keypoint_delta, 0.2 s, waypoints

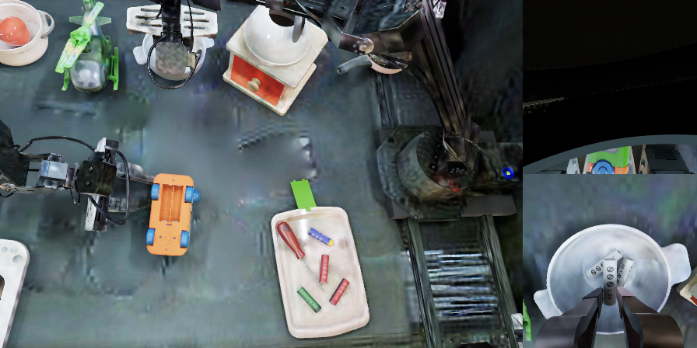R -56 659 487, 0 100 1, 100 0 6, 13. L -71 699 214, 91 41 2, 5 -16 99, 22. Camera 713, 16 92 35, 99 -17 0

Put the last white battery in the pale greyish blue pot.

R497507494513501502487501501 L500500501500503477502496520
